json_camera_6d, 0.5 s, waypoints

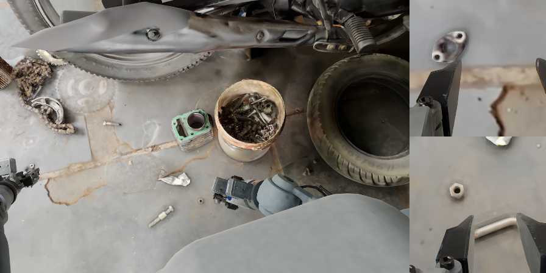R 38 166 1086, -45 9 89, 24 -95 21, 29. L -543 109 1105, -9 -24 97, 98 -21 4, 50. Camera 1190, 0 -28 -96
{"right": {"position": [0.038, 0.166, 1.086], "rotation": [-0.863, -0.307, -0.401, 0.238, -0.948, 0.212], "gripper": 0.029}, "left": {"position": [-0.543, 0.109, 1.105], "rotation": [-0.199, -0.948, -0.250, 0.976, -0.215, 0.035], "gripper": 0.050}}

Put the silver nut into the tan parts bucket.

{"right": {"position": [-0.002, 0.198, 1.129], "rotation": [-0.901, -0.225, -0.372, 0.126, -0.954, 0.273], "gripper": 0.028}, "left": {"position": [-0.597, 0.104, 1.157], "rotation": [-0.216, -0.963, -0.162, 0.971, -0.229, 0.067], "gripper": 0.050}}
